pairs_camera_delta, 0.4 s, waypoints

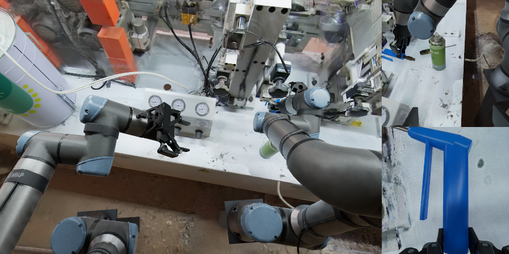R 390 -76 1043, -10 7 99, 92 40 6, 31. L -7 34 724, 78 25 58, -3 93 -36, 88. Camera 994, 0 -37 -93

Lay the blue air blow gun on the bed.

R: position x=+43 y=+56 z=-141 rotation rx=-6.2 ry=+9.5 rz=-17.0 grip=-31 | L: position x=+0 y=+0 z=+0 rotation rx=+0.1 ry=+0.0 rz=+0.1 grip=+1
